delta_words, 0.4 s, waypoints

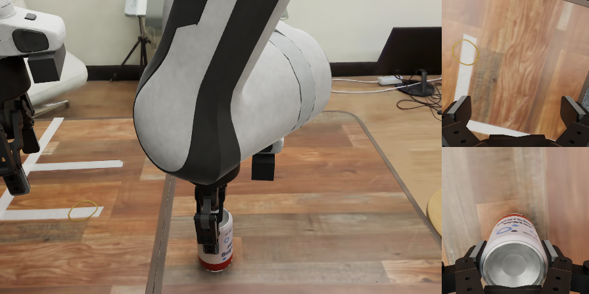R -18 399 377, 0 100 0, -10 0 -99, 50. L -260 289 386, 0 100 0, 26 0 -97, 84. Camera 465, -1 56 83, 100 2 0

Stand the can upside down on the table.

R down 2 away 1 cw 1 open 35 L down 1 tipaway 0 open 1
